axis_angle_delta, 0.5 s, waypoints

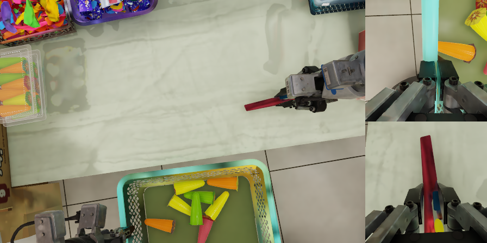R 404 -191 250, 2 55 -83, 100 -2 1, 18. L 187 169 290, 6 -32 -95, -4 -95 32, 3. Camera 293 -54 1090, 12 9 -99, -17 -98 -11

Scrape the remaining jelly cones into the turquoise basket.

right position: 0.5 -0.7 -1.9; rotation: -0.27 0.82 -0.50 0.2; gripper: 4.1
left position: 13.7 5.8 2.4; rotation: -0.13 -0.84 0.53 1.7; gripper: 0.0
